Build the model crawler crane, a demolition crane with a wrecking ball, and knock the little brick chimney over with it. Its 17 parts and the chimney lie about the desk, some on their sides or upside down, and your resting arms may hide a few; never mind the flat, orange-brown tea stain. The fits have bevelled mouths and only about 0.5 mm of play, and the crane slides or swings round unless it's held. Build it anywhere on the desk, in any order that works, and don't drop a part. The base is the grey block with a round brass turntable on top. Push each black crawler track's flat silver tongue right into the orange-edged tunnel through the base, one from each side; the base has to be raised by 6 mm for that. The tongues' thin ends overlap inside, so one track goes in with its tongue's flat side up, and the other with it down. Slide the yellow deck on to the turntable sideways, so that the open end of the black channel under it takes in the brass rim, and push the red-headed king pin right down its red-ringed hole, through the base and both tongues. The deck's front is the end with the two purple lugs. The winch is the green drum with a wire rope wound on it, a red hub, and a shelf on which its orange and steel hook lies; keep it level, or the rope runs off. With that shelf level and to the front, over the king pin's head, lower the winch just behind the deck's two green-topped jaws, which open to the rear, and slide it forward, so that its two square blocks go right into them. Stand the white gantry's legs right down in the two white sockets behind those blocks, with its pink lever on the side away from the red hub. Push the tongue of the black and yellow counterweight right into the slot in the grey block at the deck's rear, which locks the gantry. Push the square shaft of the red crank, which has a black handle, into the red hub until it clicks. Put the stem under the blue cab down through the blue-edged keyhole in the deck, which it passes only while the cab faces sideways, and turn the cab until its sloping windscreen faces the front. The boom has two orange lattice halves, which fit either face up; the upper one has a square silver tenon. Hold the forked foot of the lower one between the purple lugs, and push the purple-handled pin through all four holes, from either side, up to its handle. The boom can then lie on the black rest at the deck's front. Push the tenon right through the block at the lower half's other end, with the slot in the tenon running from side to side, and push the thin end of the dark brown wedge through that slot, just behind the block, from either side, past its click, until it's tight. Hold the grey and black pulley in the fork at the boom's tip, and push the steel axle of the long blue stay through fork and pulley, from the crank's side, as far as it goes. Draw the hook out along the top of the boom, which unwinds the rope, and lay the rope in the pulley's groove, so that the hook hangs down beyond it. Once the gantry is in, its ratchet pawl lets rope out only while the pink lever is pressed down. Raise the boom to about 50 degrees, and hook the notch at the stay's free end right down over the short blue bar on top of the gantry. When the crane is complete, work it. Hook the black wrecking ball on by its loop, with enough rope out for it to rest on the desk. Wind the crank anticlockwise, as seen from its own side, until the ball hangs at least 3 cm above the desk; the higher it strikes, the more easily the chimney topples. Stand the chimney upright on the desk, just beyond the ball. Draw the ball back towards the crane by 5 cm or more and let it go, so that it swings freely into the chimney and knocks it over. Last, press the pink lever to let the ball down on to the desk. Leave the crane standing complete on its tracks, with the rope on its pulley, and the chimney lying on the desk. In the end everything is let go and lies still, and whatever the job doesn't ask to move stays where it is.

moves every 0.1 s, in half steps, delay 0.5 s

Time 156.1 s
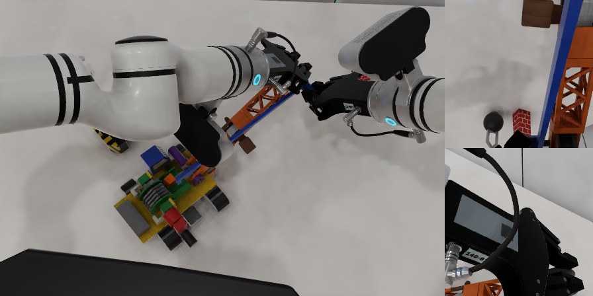C568 R530653337456575549576502564014e581540283 L527649346556567549435499576017e440566285

R495500507 L507500491
R497498504 L509498491
L511498491
L511498489
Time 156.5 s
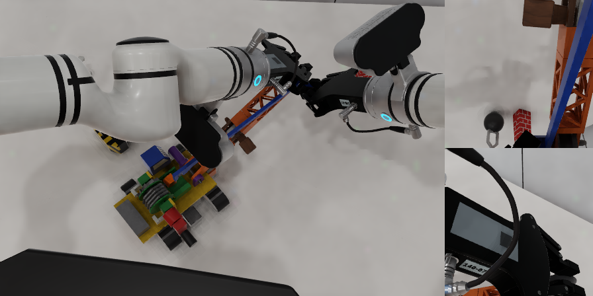C568 R529654338457576549576502565014e580541283 L527649346555568549435498576017e439567285

L511498491
L511498491
L511498491
L511498491
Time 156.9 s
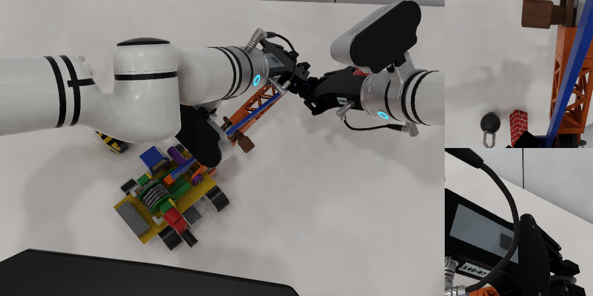C568 R529654338457576549576502565013e580541283 L526649347554568550434497575017e439567285

R498500502 L505500495500502498514
R500500500 L500500500500500500507
L494486497
L487474494
R500500500505500493490 L476460505
R500500500512498484490 L464456517
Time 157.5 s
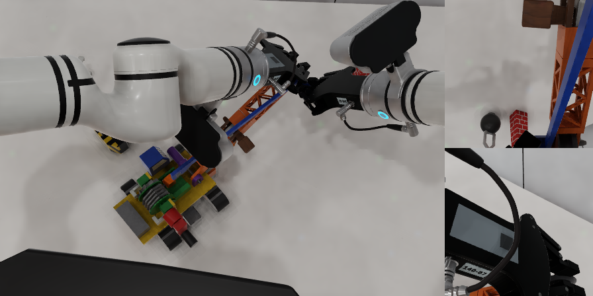C568 R529654338457576549576502564013e580541283 L527649347555568549435498576019e439566285

R489494505514500486490 L434460536500498502500
R487492506514500486490 L417466545499500504500
R492496503514498484490 L403476530494502513500e476412503
R492498503509498493490 L433474512491500509500e478440501
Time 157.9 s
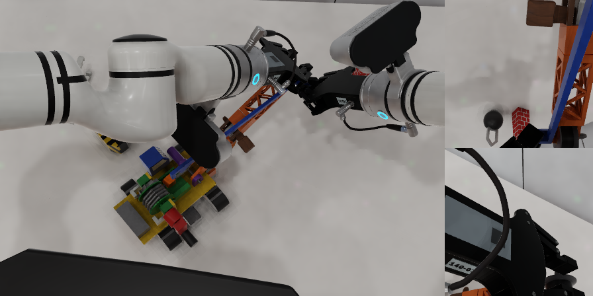C568 R530654338459576550576499565013e577540285 L526645345555568548435499576024e436563286

R492498501509500493490 L425476497487504512500
R498500498505500493514 L392494475485518524500
R494500499502500498508 L359510465484524530500
R503490492500500500505 L365510454489538528500
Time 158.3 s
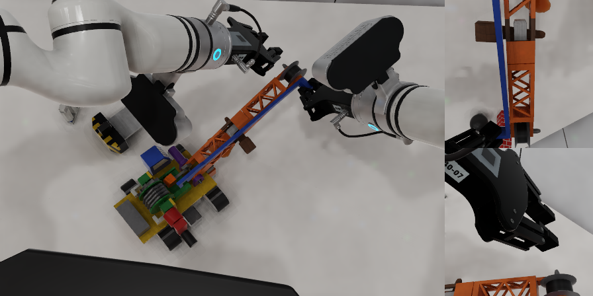C568 R530654338467575557574483565013e566538289 L510641350552573545438495578024e428554287

R510480481 L371510450493546527500
R531454478500498498500 L377514437499558522500
R545436476 L386512430504568516500
R569422491501498496500 L389518417511576509500
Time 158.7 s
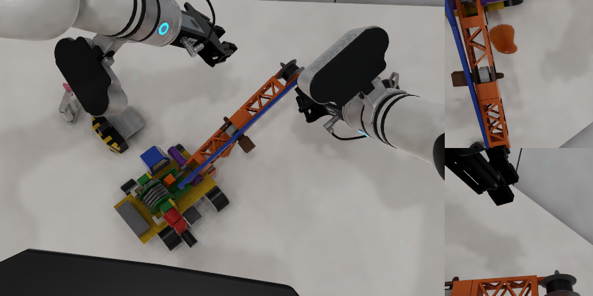C568 R529653339470574560574478564022e561537290 L493638345546583532452493587024e418548285

R583416500501496492500 L396518410516582502500
R587408501502486482500 L402520407526582495500
R578404492500476472500 L410520408531582488500e420524425
R535420475496456454500 L420524407538580481500e425530415
